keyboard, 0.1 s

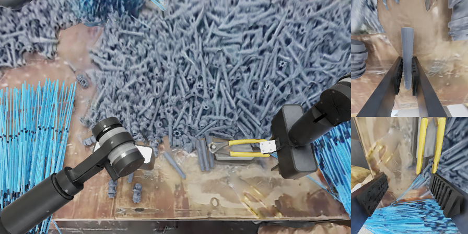R 245 622 178, 0 100 0, -1 0 100, 60. L -134 729 181, 1 100 1, 99 0 -17, 13. Camera 746, -1 91 42, 100 1 0

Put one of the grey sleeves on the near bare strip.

R> x1 L> d2 r14 s1 x13
